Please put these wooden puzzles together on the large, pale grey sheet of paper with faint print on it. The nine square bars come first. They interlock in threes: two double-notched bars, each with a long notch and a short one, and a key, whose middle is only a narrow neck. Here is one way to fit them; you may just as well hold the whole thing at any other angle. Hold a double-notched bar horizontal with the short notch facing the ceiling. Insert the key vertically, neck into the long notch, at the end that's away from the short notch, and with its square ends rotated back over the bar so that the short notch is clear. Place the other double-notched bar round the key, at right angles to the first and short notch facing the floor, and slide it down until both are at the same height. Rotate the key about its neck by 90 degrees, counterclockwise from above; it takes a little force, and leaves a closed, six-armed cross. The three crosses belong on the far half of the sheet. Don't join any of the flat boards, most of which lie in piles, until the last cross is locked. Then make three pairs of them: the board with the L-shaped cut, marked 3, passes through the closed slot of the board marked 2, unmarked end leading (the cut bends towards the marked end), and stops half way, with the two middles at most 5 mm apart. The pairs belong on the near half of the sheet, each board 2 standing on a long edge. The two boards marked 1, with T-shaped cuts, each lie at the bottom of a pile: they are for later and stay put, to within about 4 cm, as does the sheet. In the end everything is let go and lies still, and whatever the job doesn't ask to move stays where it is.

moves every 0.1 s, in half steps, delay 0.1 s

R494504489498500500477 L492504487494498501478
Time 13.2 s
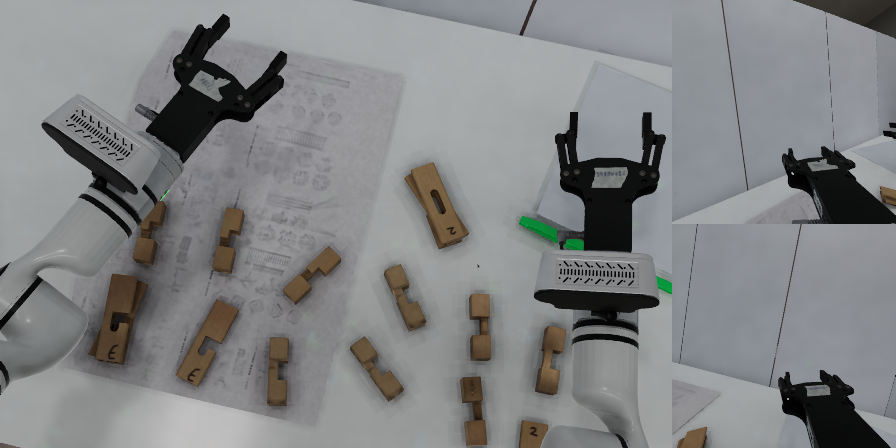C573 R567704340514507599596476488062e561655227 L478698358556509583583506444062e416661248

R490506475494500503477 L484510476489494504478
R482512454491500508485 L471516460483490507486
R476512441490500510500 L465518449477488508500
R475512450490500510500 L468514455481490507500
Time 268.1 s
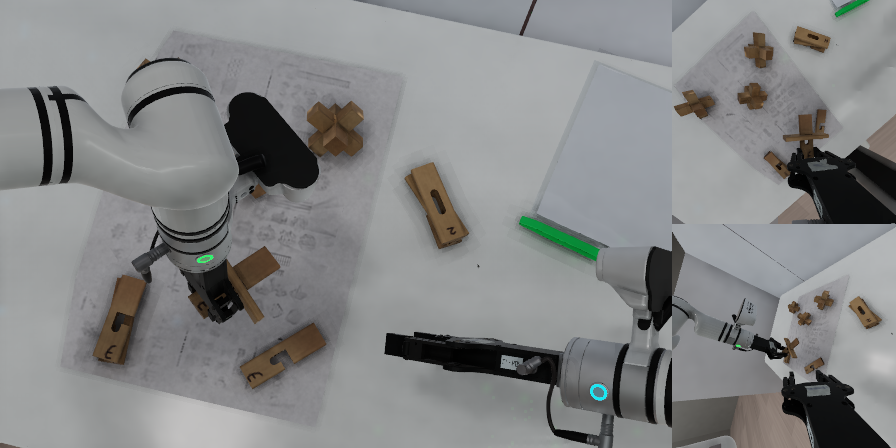C573 R513698284417550523554582517046e585643213 L466715297492599488562496422027e429609292

R506516525507496481500 L479566522497480505490
R507518529506496477500 L488572510498486502490
R506512521505498483500 L490556504498490502490
R506512525507498481500 L496538499
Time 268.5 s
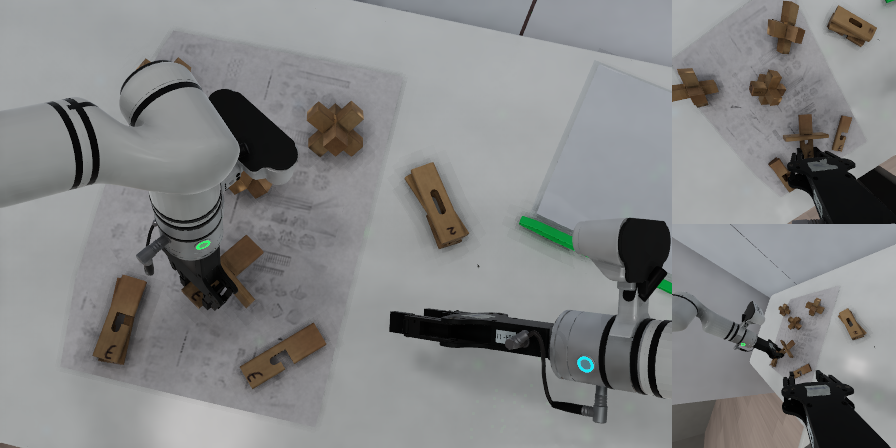C573 R515701290425561525565573521046e586640217 L463728301490599486571497430027e431618290

R515524530506498475500 L500530500
R514520536509496472500 L500520498
R516522534509496472500 L500508498
R516522534507496472500 L500502498500500500514
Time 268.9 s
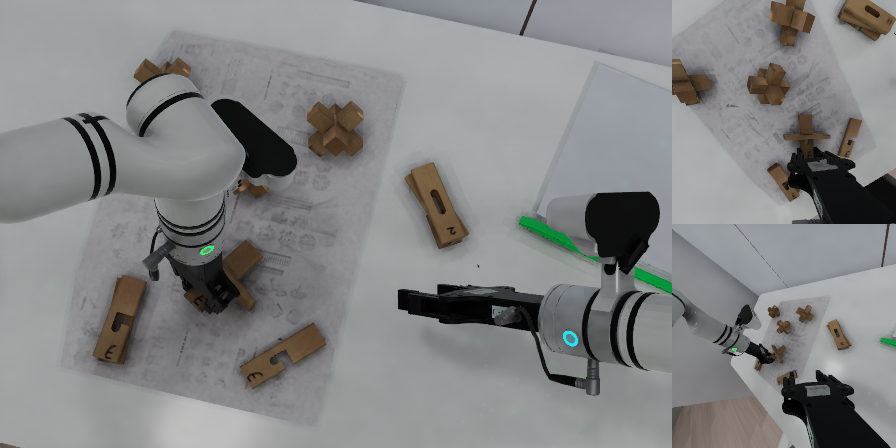C573 R519706296436572527577559524046e586637223 L462733301490598485572497431027e433622289

R516524534507496472500 L498502500500500500513
R516524534507496472500 L498502500500500500511
R516524532507496472500 L500500498
R512524532508494474500e479498532 L502486500
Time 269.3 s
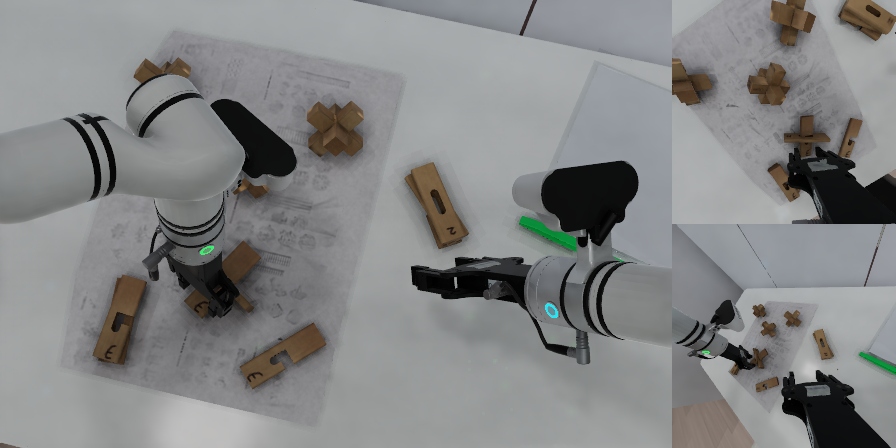C573 R524711304452582531587540528046e585634230 L462733301490598485572497431038e433622289

R510524533508494474500e475500533 L501470504
R507524531506498475500 L515454491503508495500
R507524529506498477500 L530446475507514493500
R501518518505496483500 L528458473507514493500
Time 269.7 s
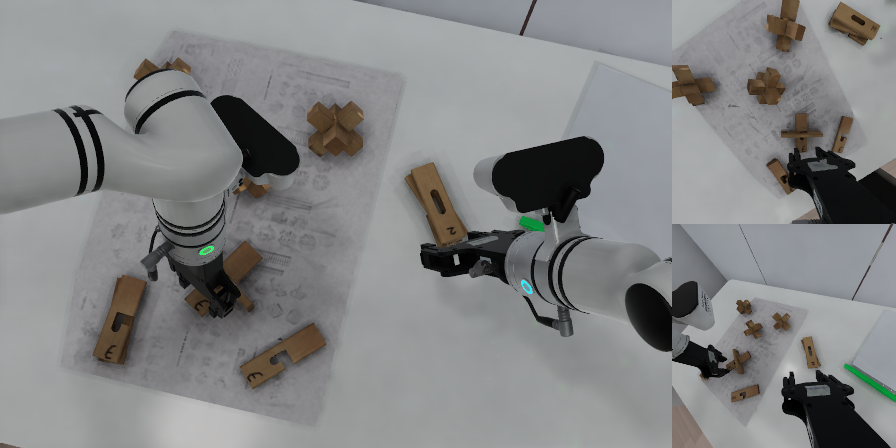C573 R527716311468588535593522531046e580633236 L464727299491599487571497429038e431618290

R505518517504498485500 L527480467509518492500e486486502
R506520521503498483500 L532494452511520492500e494496501
R506520521503498483500 L540498438507522491500
R500512510502498489500 L522498464503514495500
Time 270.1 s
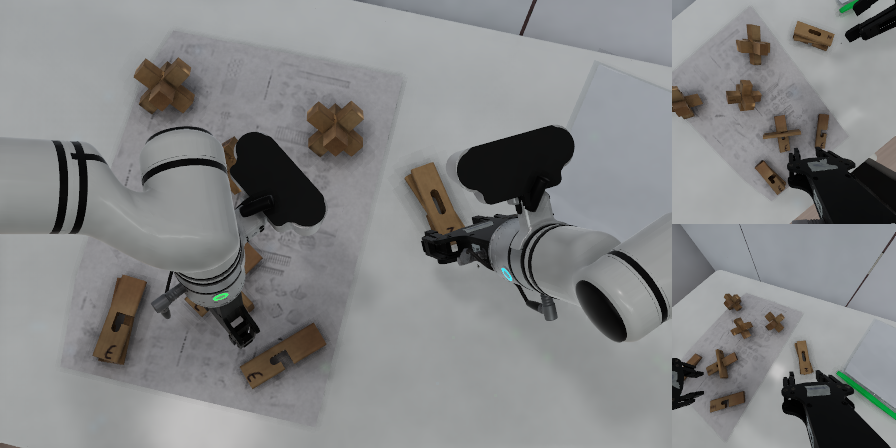C573 R529719316478590537594509533046e576633241 L471724291496600494562498421038e429614291

R501512508501498492500 L518504475503510495508
R504516510501498492500 L518510475505510495508
R502516510503498491500 L521512466503512495505
R501512506503498493500 L516510473504510497500
